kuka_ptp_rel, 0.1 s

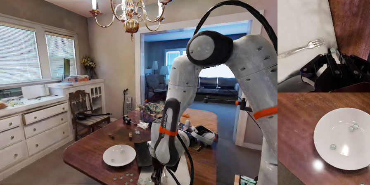R joints -2 29 0 -148 1 179 -13, 413 -12 18, 0 1 -100, -17 99 1, 23. Camera 123 515 621, 61 -77 -20, -78 -62 0

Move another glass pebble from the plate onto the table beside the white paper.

PTP_REL {A1 0.33, A2 -0.94, A3 -0.08, A4 2.17, A5 -0.07, A6 -3.04, A7 0.33}
GRIP(49.5)
